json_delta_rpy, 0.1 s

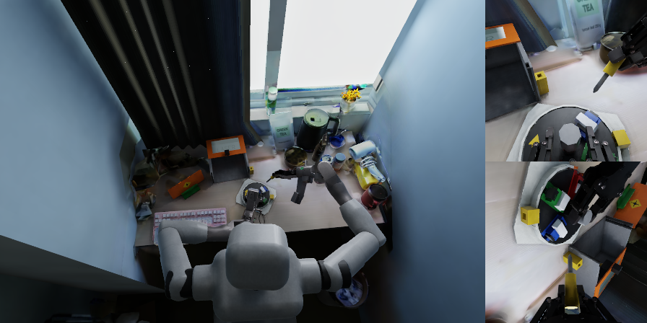R 506 -143 117, 31 69 -65, 1 69 73, 16. L 446 -43 59, 87 -29 -39, -31 -95 1, 43. Camera -105 27 1335, 50 -1 -87, -5 -100 -2

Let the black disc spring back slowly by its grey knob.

{"right": {"position": {"x": 5.9, "y": 6.2, "z": 1.5}, "rotation": {"roll": -2.0, "pitch": -3.5, "yaw": 5.6}, "grip": 0.00}, "left": {"position": {"x": -0.5, "y": 0.4, "z": -1.1}, "rotation": {"roll": -0.1, "pitch": 0.2, "yaw": 0.1}, "grip": 0.63}}
